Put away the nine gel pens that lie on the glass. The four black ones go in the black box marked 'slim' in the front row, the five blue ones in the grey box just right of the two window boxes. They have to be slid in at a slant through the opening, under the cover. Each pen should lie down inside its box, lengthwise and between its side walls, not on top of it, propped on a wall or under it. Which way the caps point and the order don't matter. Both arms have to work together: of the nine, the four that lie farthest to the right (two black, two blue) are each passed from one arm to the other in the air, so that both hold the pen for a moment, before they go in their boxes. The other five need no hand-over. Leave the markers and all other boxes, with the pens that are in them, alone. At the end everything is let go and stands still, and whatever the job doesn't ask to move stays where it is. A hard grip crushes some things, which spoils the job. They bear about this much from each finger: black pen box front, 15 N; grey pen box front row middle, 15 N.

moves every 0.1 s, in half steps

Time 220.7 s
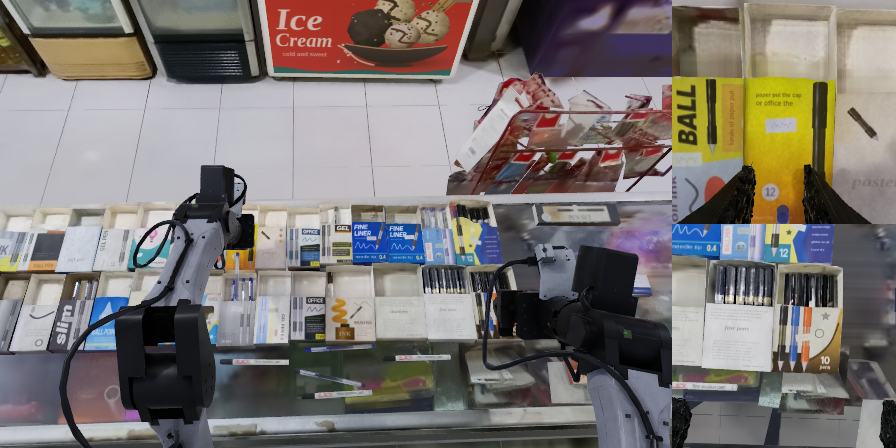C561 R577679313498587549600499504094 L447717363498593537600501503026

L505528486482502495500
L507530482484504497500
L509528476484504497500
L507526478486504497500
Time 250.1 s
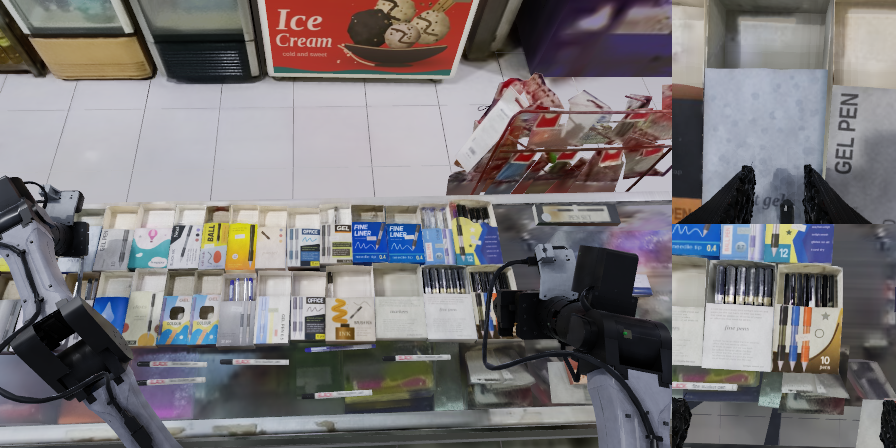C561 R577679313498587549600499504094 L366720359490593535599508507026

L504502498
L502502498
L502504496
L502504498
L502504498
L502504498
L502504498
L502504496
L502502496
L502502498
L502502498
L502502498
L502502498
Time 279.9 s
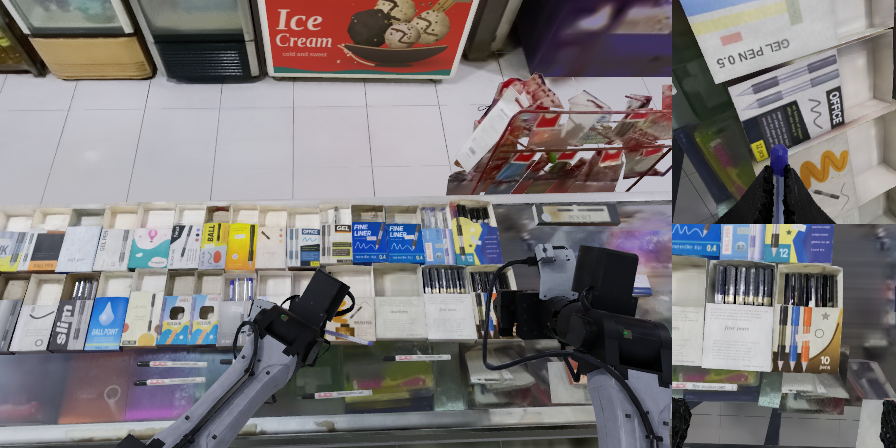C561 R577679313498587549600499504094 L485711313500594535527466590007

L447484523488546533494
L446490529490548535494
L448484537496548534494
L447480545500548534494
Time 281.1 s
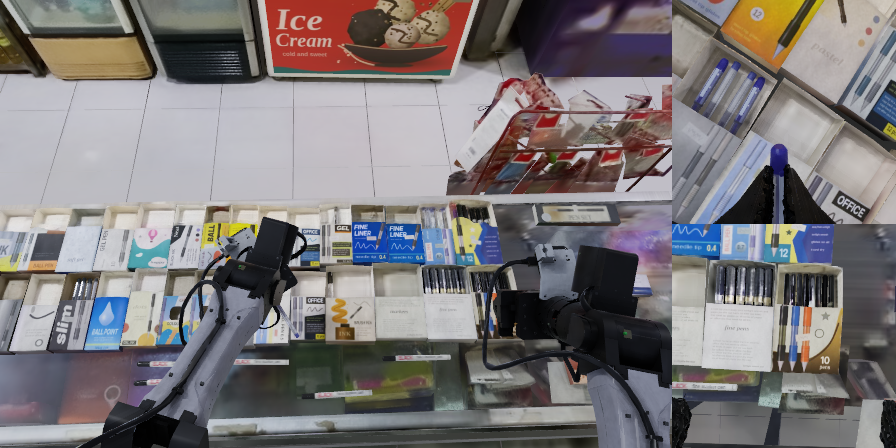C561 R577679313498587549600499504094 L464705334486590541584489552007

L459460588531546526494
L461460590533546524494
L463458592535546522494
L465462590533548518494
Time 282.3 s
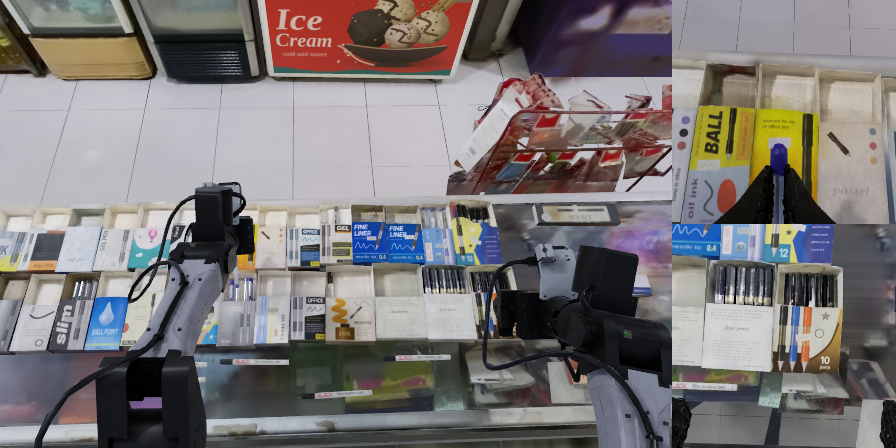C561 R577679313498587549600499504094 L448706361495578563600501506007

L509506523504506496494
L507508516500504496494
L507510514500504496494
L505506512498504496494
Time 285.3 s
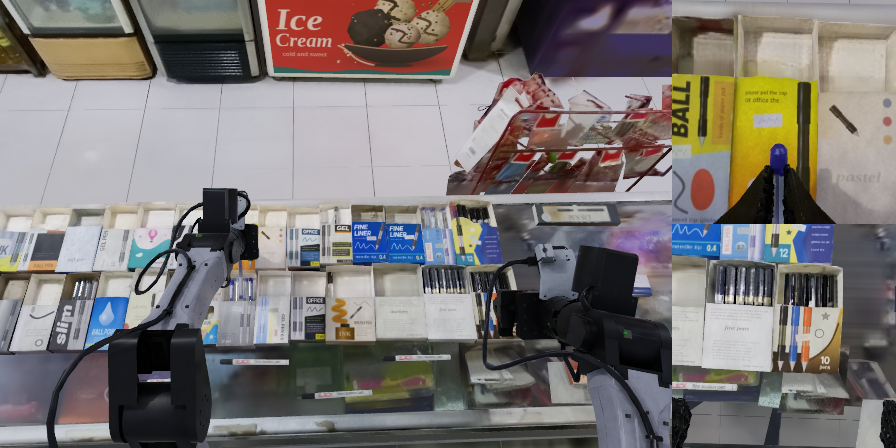C561 R577679313498587549600499504094 L450716359499587550600500504007

L500560426460500500494
L500554432464500500494
L499538442470498500494
L501528448476498499494
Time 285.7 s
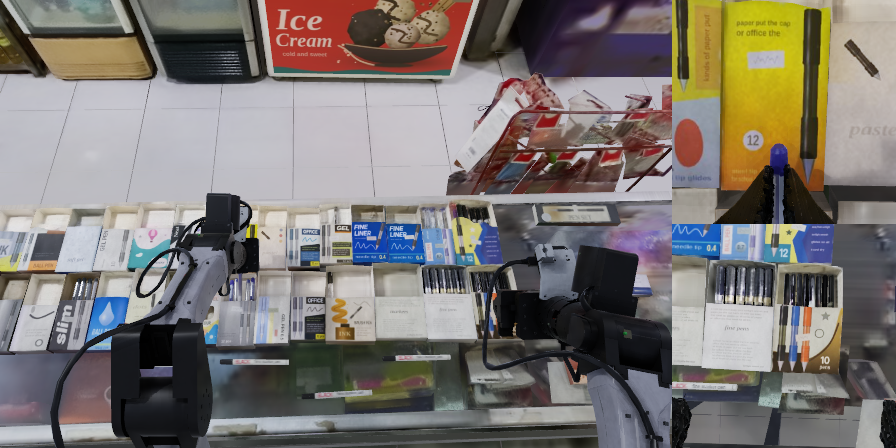C561 R577679313498587549600499504094 L450722352499593537600500504007

L500522458482498499520
L500516468486500499520
L498496492494498500515
L499478512502498500500
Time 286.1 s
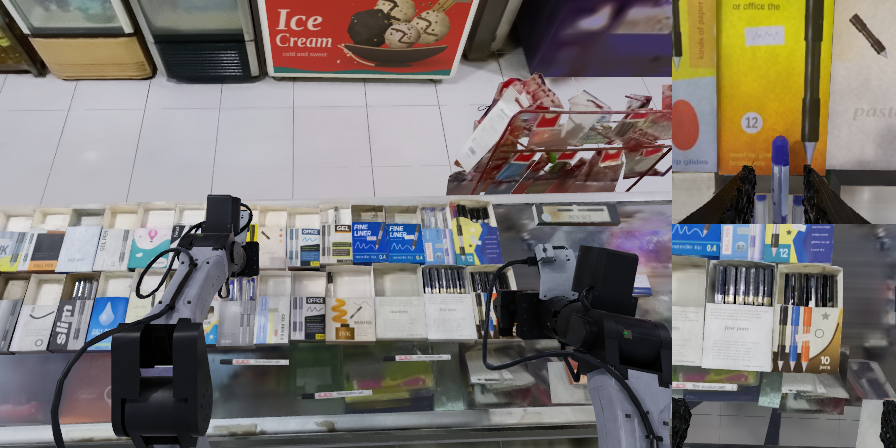C561 R577679313498587549600499504094 L450722351499594534600500503026

L498470530
L498476532498498500500
L497490520492500500500
L498510506486500499500
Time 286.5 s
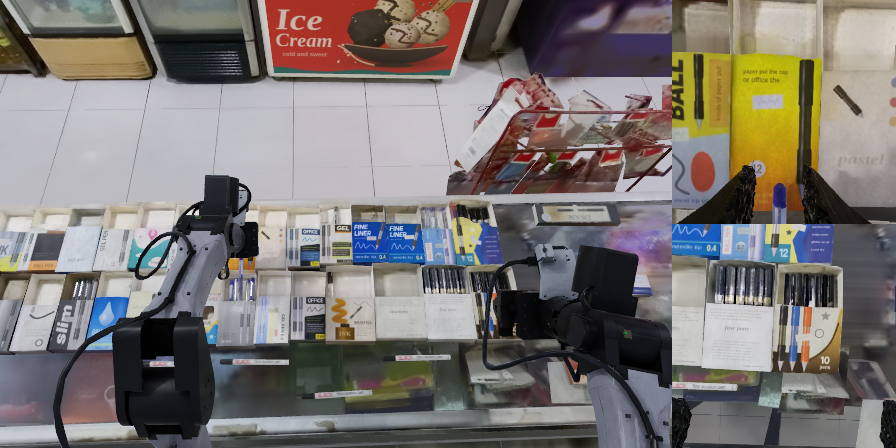C561 R577679313498587549600499504094 L450717359499592539600500503026

L498520496482500499500
L498522496484498499500
L496520496486498499500
L496516492488498499500
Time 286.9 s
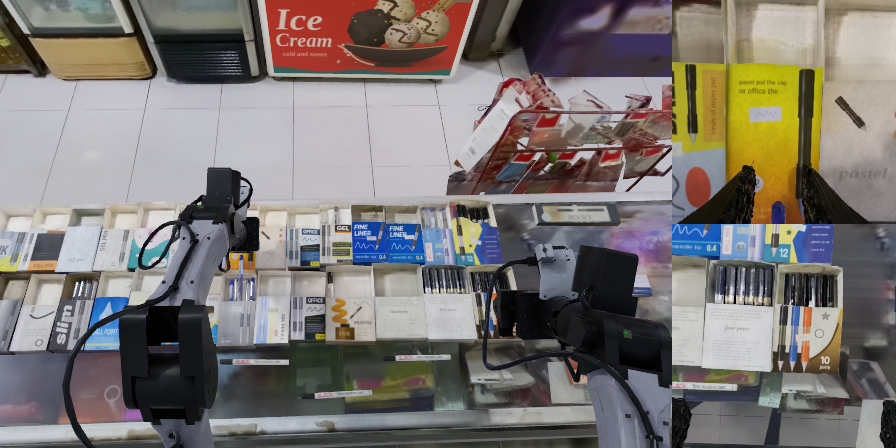C561 R577679313498587549600499504094 L450719361499594535600500503026

L497518488488498499500
L497522484488500499500
L497522482488500499500
L497520482488498499500
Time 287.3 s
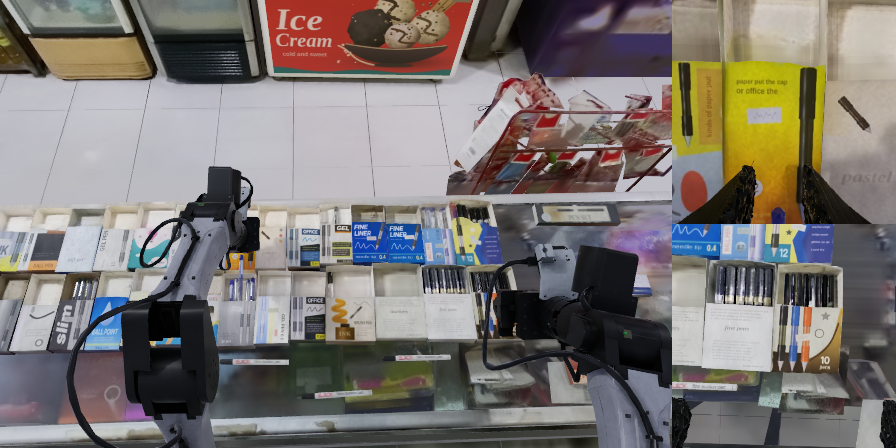C561 R577679313498587549600499504094 L450720361499595532600499503026

L497514484490498499500
L499510486492498500500
L499510486494500502500
L499510486494500502500
L497510486494498502500
L497510486494498500500
L497510486494498500500
L497510486494500502500
L497510486494500502500
L497510486494498500500
L497510486494498500500
L497510486494498500500
L497510486494498502500
L497510486494500502500
L497510486494500502500
L497510486494498500500
L497510486494498500500
L497510486494498500500
L499510486494498502500
L499510486494500502500
L497510486494500500500
L497510486494498500500
L499510486494498500500
L499510486494498502500
L497510486494500502500
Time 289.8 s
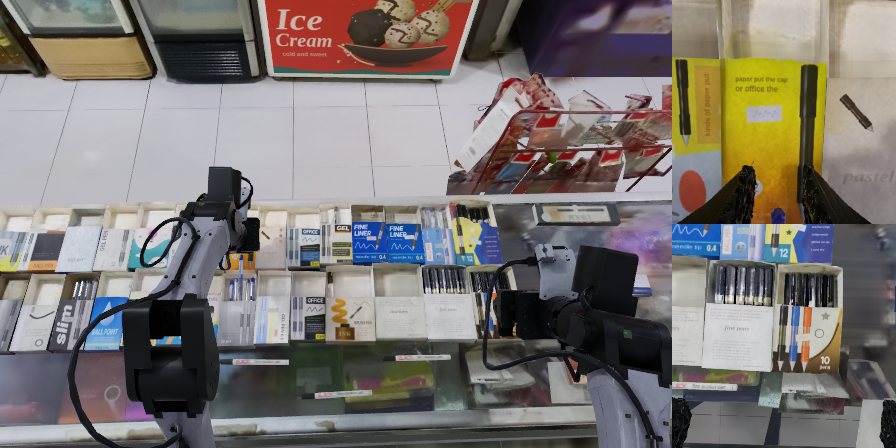C561 R577679313498587549600499504094 L450721361500595532600499503026

L497510488494498502481
L496512492496498502481
L496512492496498500491
L496512492
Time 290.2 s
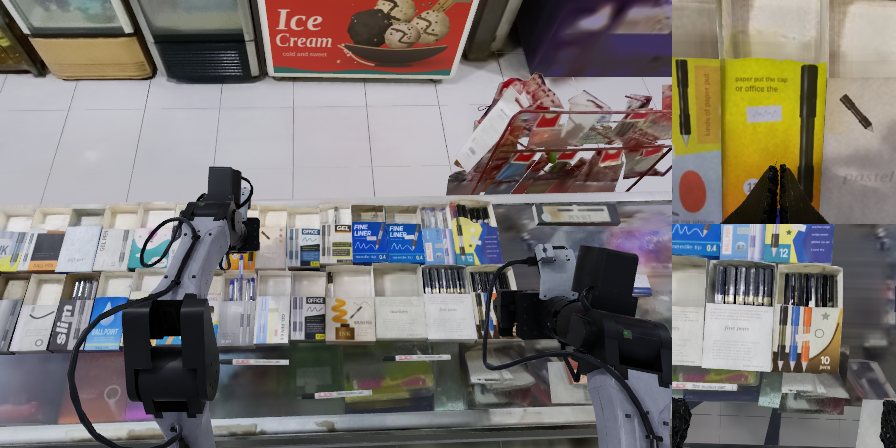C561 R577679313498587549600499504094 L450721361500595532600499503004

L496512492
L496512492
L498512492
L498512492
L498510492
L498508492
L498508492
L498508492
L498508492
L498508492
L498508492
L498508492
L498508492
L498508492
L498508492
L498508492
L498508492
L498508492
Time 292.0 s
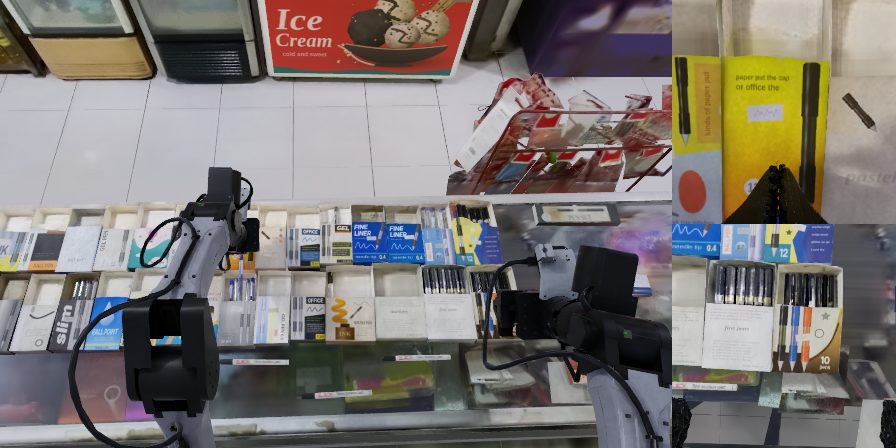C561 R577679313498587549600499504094 L449721361499595531600499504003

L498506494
L500504496
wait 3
L505506484492502500500
L510510472486502495500
L509514454478502495500
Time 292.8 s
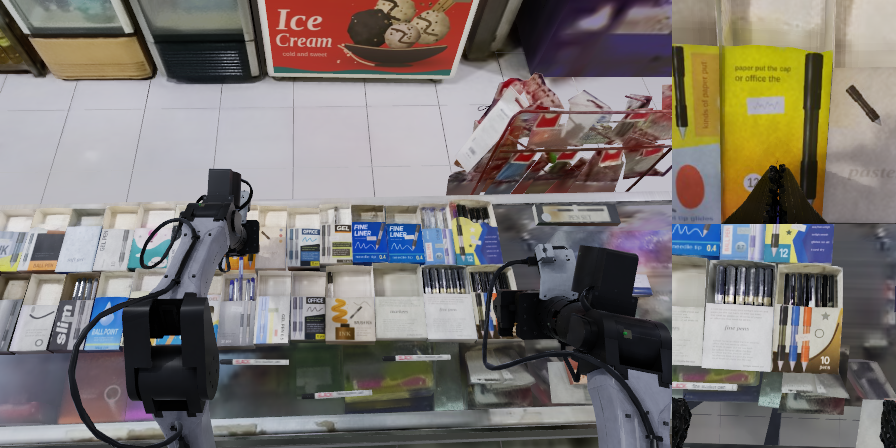C561 R577679313498587549600499504094 L449722359500596528600499504003

L509516442472502496500
L508514432470502496500
L508512428468502496500
L507508444474502497500
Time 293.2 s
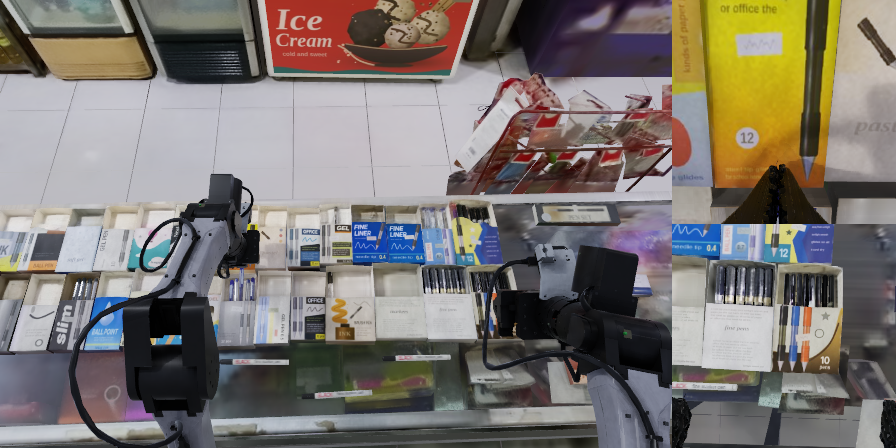C561 R577679313498587549600499504094 L450725351501599517600498504003

L507504446476502497500
L505502448476502499500
L505502450478502499500
L506500458482500499500
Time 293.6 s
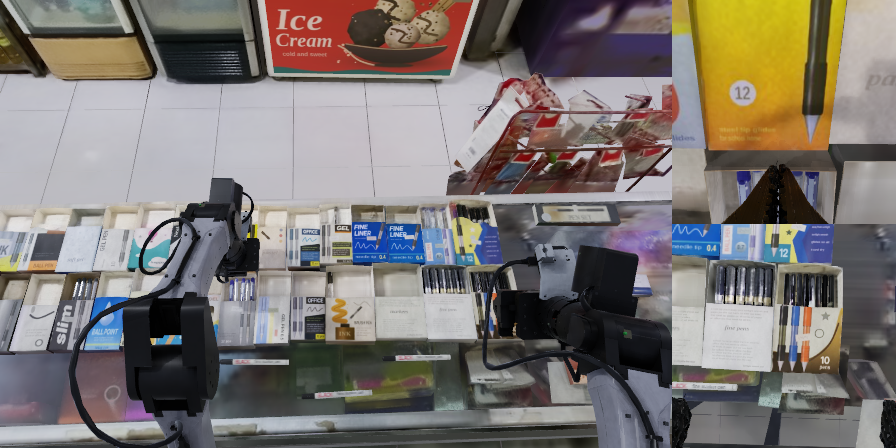C561 R577679313498587549600499504094 L450725346501600508600498504003

L506494464484500497500
L506490468484500497500
L506478472484502497500
L505468478488502497500
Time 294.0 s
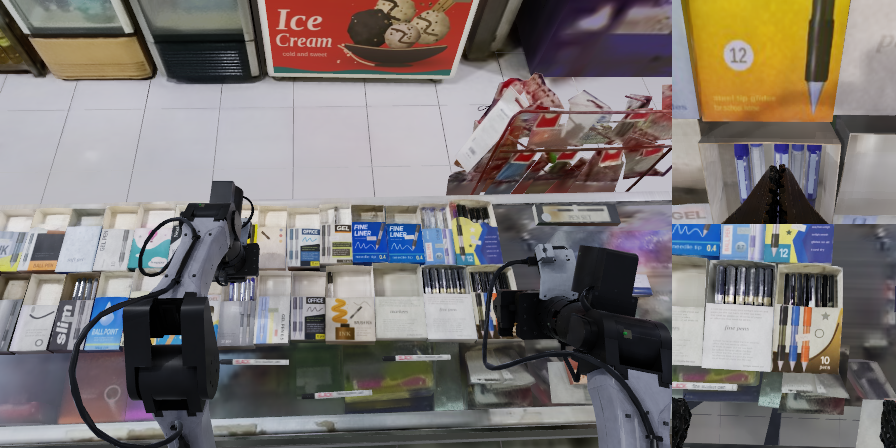C561 R577679313498587549600499504094 L450725342502600501600498504003

L505468490492502498500
L504474494
L504478496
L504482498
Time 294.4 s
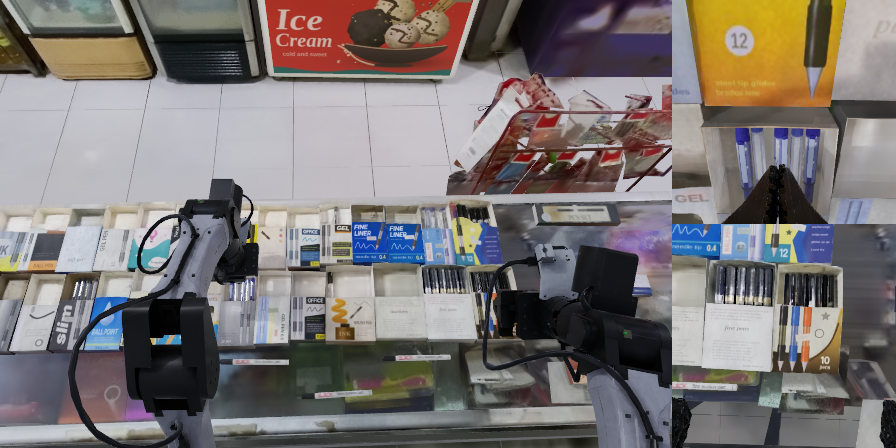C561 R577679313498587549600499504094 L450724341502600499600498504003

L504482500
L504482502
L504482502
L504484502
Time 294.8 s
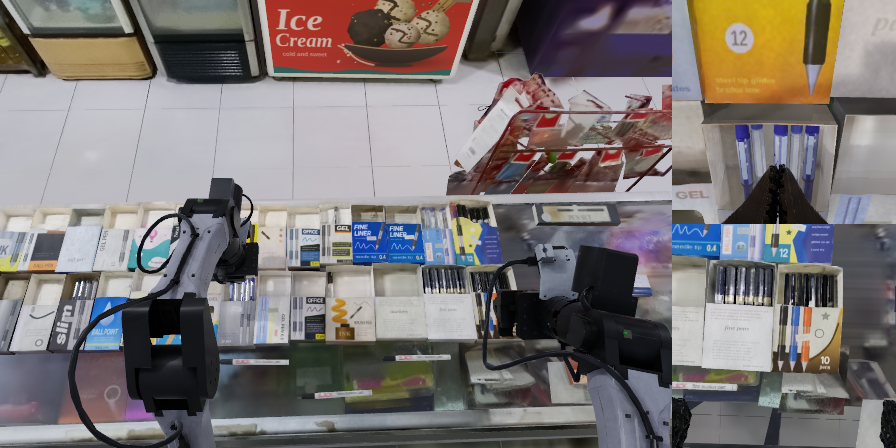C561 R577679313498587549600499504094 L450723341502600499600498504003

L504486500
L504488498
L504490500
L504490500
L504490500
L504490500
L504490500
L504490500
L502490502
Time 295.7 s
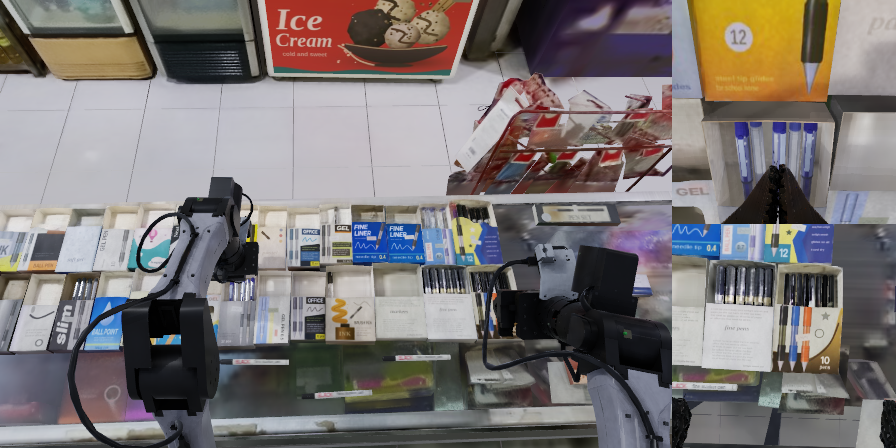C561 R577679313498587549600499504094 L451723341503600498600497504003

L502492502
L502494500
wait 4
L493484480
L484470459
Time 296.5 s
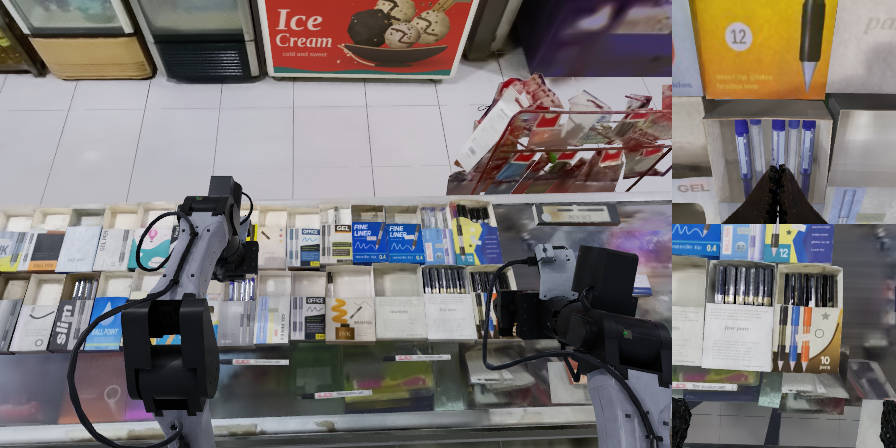C561 R577679313498587549600499504094 L451722340503600498600497504003

L472440432506500500540
L463410414512500501540
L462378422522500501540
L470366432528500502540
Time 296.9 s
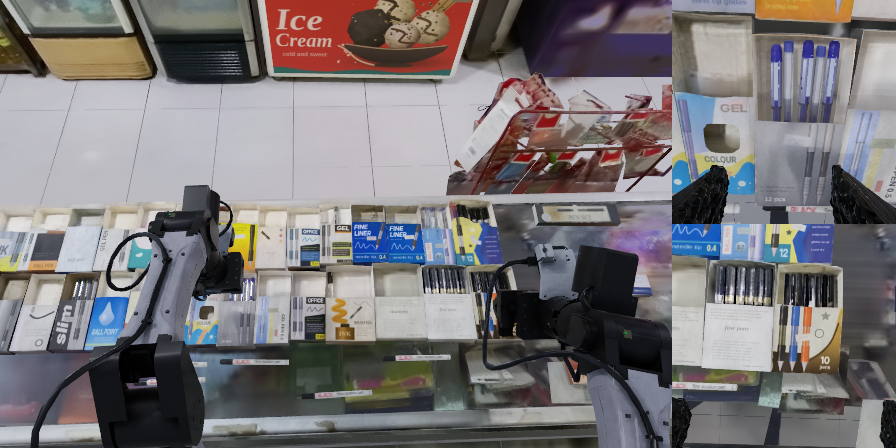C561 R577679313498587549600499504094 L445708330503600505600497506062

L477372439530502504540
L482380437528502504522
L481384439528502502507
L479382441530502502500
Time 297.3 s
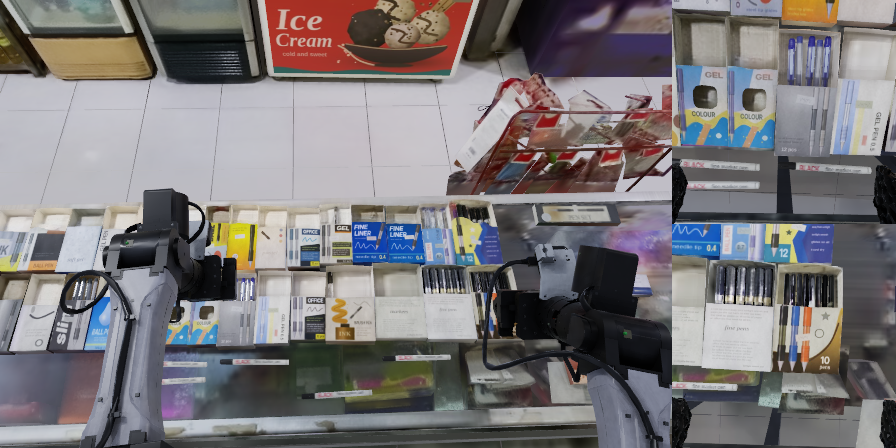C561 R577679313498587549600499504094 L442687322501598522600497507093

L479378443532500502500
L481370449534502504500
L482364457536502504500
L484368457536502504500
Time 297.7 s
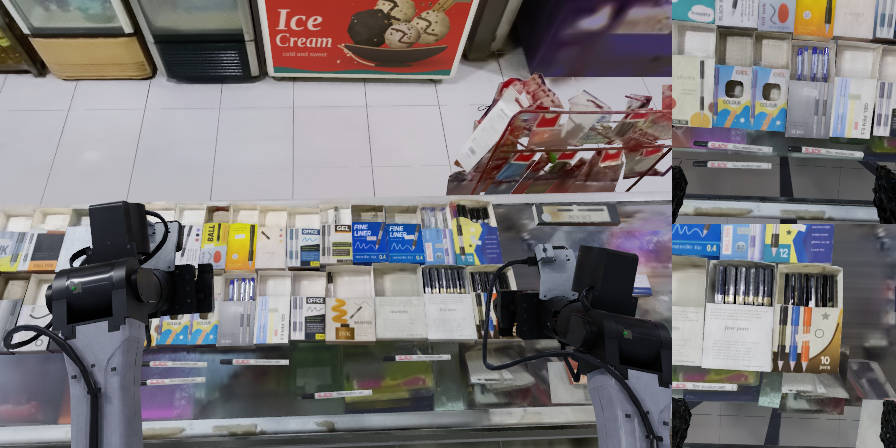C561 R577679313498587549600499504094 L438668314500593537600497508093

L488396463530502504500
L494418470524504503500
L499450482516504503500
L500470492512504503500
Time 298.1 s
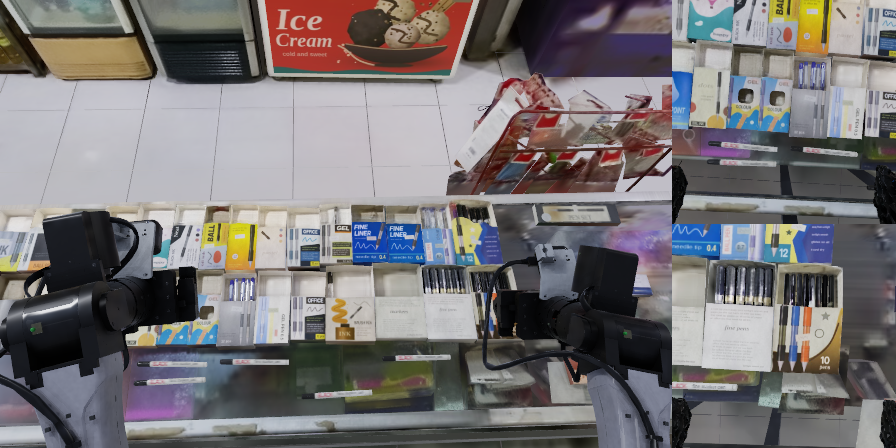C561 R577679313498587549600499504094 L437657309499590544600497508093

L500482496510504503500
L498482500512502503500
L498480502512502503500
L498480502512502503500
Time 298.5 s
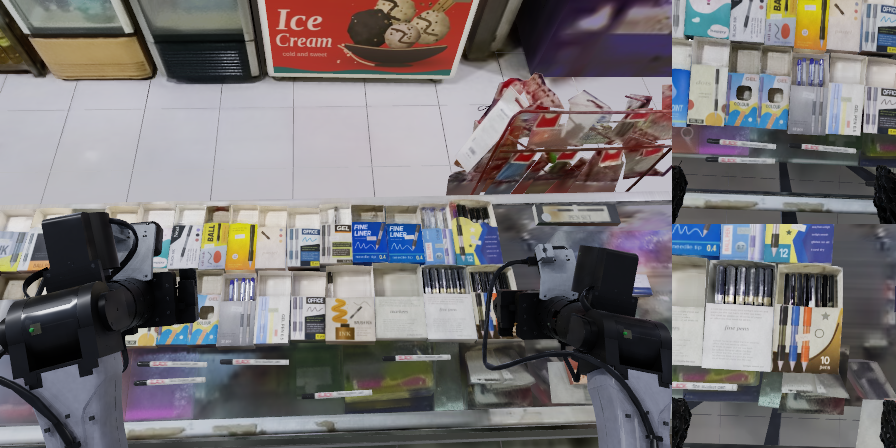C561 R577679313498587549600499504094 L437657309500590543600496508093

L498480502512502505500
L498480504512502505500
L496480504514502505500
L496480504514502505500
L496480504514502505500
L498480504514502505500
L498480504514502505500
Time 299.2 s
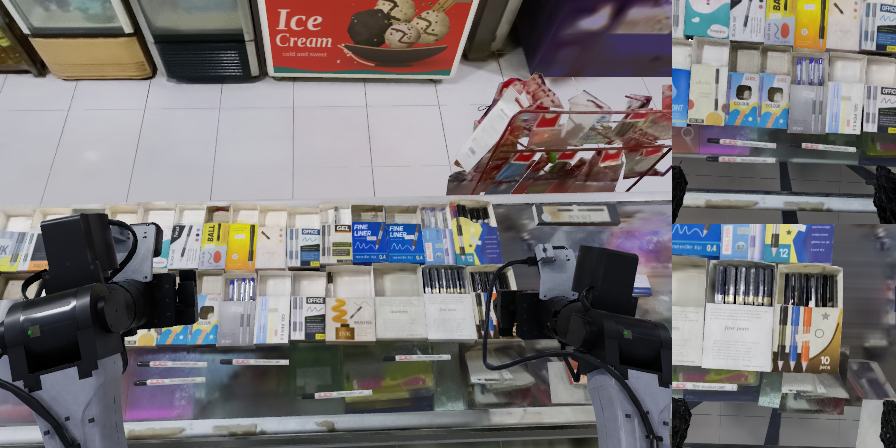C561 R577679313498587549600499504094 L437657308500590544600497507093

L498482506512500503500
L496486508510500503500
L495488510510500503500
L495488510510500503500
L497488510510500503500
L497488510510500503500
L497488510510500503500
L497488510510500503500
L497488510510500503500
L497488510510500503500
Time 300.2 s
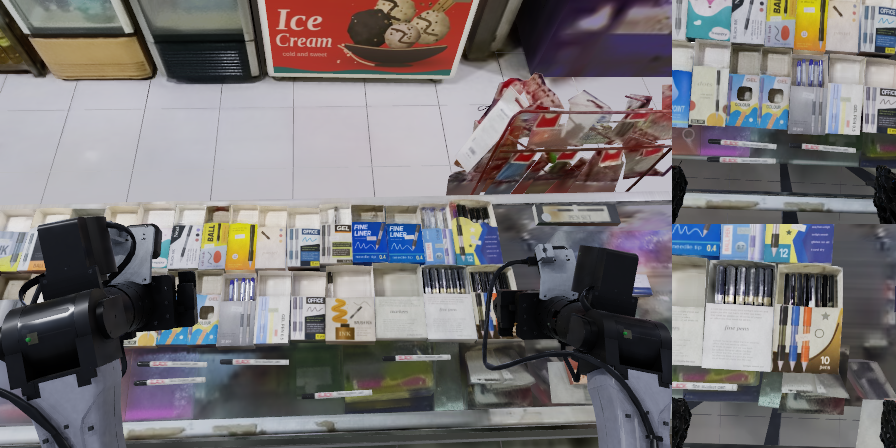C561 R577679313498587549600499504094 L437656308500589545600497507093

L497490510508500502500
L497494510506500502500
L498498508
L498500508
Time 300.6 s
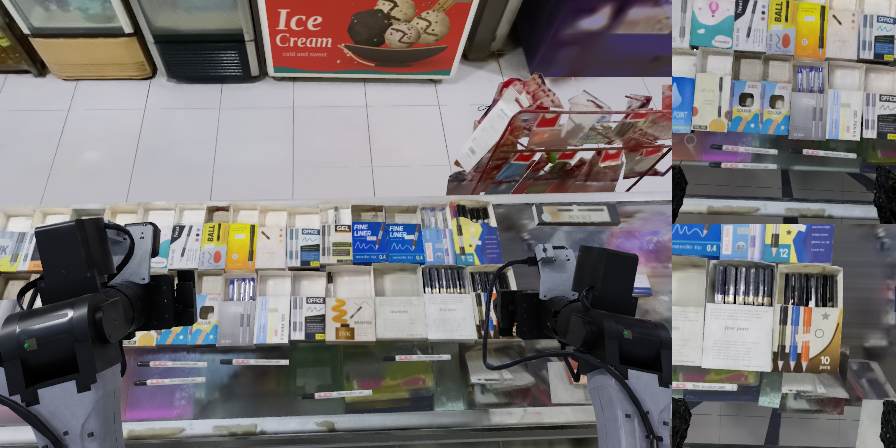C561 R577679313498587549600499504094 L437655308499588548600497507093

L498500506
L498502506
L498502506
L498502506
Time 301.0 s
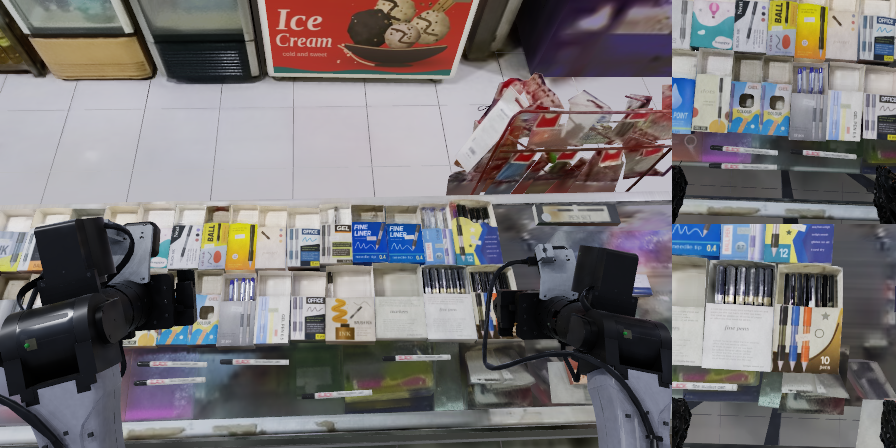C561 R577679313498587549600499504094 L437655309499588548600497507093

L498502504
L498502504
L498502504
L498502504
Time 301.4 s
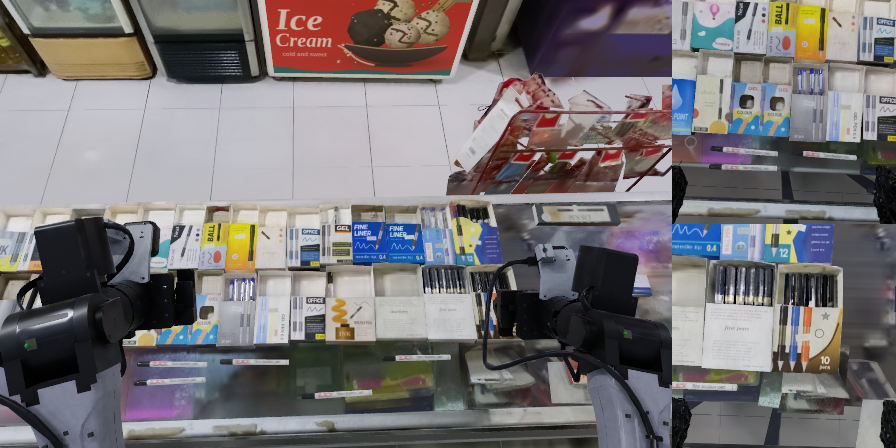C561 R577679313498587549600499504094 L437655309499588548600497507093

L498502504
L498502504
L498502504
L498502504
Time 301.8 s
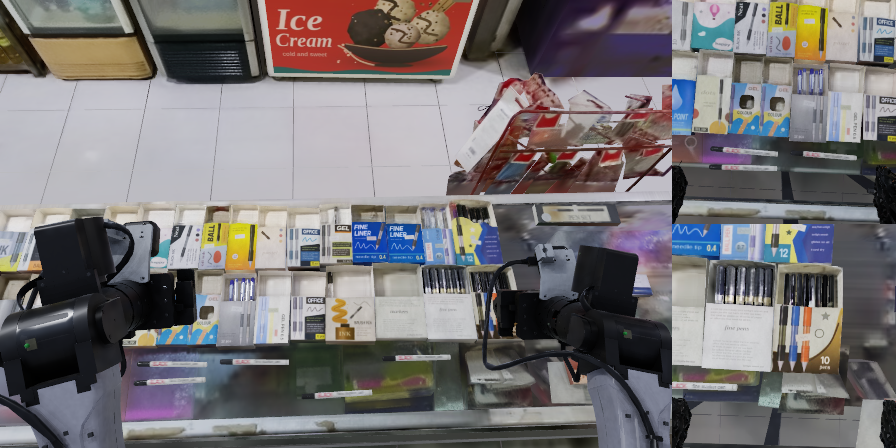C561 R577679313498587549600499504094 L437655309499588548600497507093

done
